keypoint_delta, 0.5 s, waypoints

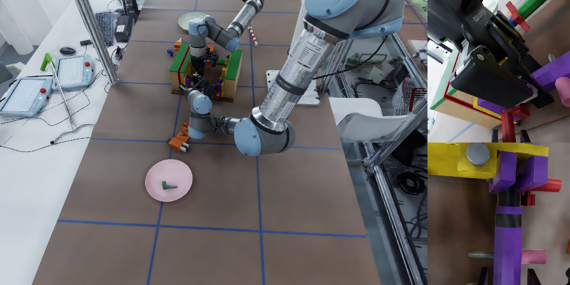R -80 963 1054, 1 98 -21, -22 -20 -96, 50. L -142 958 1006, -31 51 80, 69 70 -17, 30. Camera 1026, 0 82 58, 100 0 0

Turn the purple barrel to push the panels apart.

R499446512486491462515507537 L518469455513512497489490503
